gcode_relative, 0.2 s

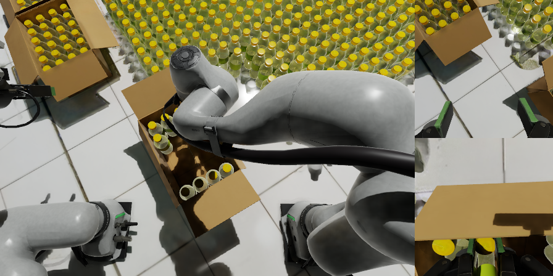R 368 23 175, 0 0 -100, -87 -49 0, 30. L 349 446 403, 48 1 -88, 1 -100 0, 91. Camera 59 -45 929, 28 4 -96, 1 -100 -4

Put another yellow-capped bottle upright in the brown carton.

T1 G91 G1 X-0.4 Y0.6 Z1.8 A0.2 B-0.2 C-0.1 S43.4
